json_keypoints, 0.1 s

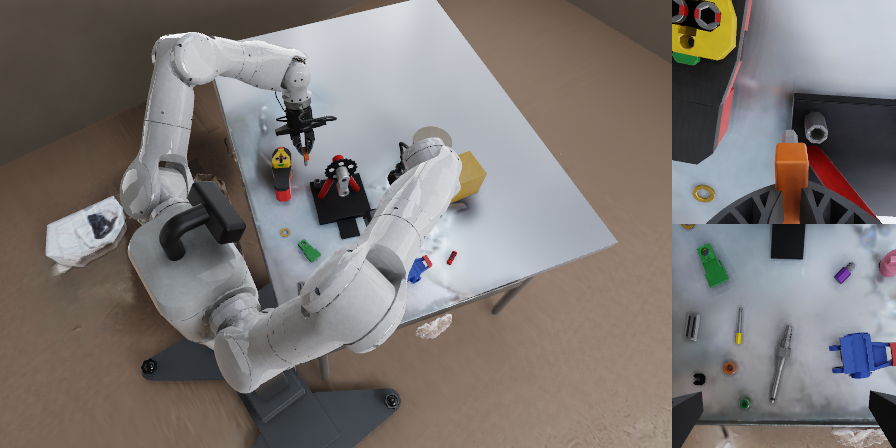R 391 -122 334, -5 21 -98, 94 -32 -12, 89. L 425 301 161, -10 -25 -96, 95 -31 -2, 14. Camera -6 -449 1199, 30 41 -86, 81 -59 0
{"right": {"points": [397.6, -147.7, 451.3, 340.0, -105.0, 340.7, 442.6, -139.6, 327.7]}, "left": {"points": [437.5, 331.2, 276.8, 441.3, 295.5, 161.1, 409.2, 306.1, 161.7]}}

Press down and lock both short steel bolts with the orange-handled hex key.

{"right": {"points": [397.6, -147.6, 451.2, 340.1, -104.9, 340.6, 442.7, -139.5, 327.6]}, "left": {"points": [440.5, 319.0, 271.8, 437.9, 286.4, 155.9, 419.1, 293.0, 156.1]}}
